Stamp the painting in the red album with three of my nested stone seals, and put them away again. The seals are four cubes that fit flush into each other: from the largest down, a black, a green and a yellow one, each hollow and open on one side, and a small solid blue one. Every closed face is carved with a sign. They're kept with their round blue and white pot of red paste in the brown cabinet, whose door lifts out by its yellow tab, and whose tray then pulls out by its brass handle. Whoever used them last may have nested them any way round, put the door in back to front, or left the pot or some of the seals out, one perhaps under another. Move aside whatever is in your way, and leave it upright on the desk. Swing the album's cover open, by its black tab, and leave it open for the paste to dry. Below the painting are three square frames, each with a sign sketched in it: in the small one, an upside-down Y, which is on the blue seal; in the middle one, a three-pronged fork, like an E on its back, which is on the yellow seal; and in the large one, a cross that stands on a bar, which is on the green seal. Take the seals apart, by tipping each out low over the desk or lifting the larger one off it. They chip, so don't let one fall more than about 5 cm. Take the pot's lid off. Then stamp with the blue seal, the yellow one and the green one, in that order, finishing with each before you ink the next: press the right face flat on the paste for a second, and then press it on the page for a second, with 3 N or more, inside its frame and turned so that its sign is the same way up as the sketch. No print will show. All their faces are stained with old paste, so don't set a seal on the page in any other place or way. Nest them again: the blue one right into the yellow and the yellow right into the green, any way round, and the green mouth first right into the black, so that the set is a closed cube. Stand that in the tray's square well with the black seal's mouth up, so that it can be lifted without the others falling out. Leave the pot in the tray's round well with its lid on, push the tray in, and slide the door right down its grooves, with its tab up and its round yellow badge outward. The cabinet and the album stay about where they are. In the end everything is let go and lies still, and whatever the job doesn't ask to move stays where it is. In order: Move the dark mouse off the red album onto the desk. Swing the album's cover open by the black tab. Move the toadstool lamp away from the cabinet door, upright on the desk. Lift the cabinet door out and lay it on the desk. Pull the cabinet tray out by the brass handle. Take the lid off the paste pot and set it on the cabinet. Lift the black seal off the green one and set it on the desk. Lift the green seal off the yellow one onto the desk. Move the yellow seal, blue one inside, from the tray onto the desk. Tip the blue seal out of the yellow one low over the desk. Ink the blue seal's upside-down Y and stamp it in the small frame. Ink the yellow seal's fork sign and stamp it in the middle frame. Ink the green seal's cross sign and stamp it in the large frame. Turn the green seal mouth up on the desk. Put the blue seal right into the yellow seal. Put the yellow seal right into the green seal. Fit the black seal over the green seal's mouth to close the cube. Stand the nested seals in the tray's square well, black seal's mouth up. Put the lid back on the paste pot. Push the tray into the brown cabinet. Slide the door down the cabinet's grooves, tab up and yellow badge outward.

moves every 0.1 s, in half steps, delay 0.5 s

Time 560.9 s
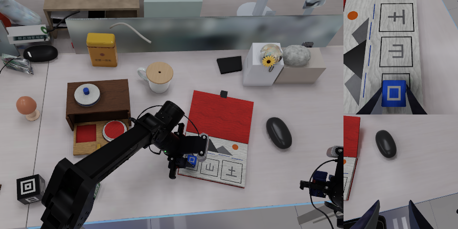C560 R610677312510576564599499485040 L532713333562578488481500402028

L452468501501506488490
L454470499501508488490
L450468496501510486490
L456466497501508486490
L452476503503506488490
